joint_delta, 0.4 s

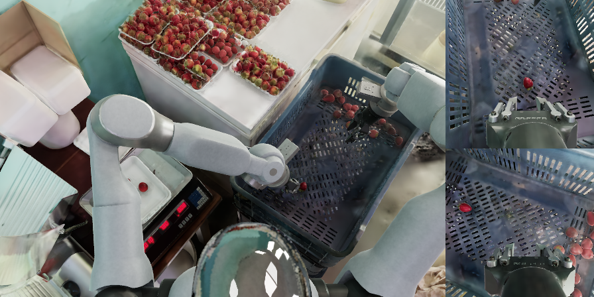R joints -119 -61 34 76 78 -1 -52, 526 -366 232, 4 20 -98, 96 -28 -2, 43. L joints 137 83 -88 -106 -150 20 -32, 366 -171 215, 17 -38 -91, -73 -67 14, 38. Camera -30 22 1277, 44 2 -90, 0 -100 -2

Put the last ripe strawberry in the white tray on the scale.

R500500500500500500500501 L564499455516507502436499
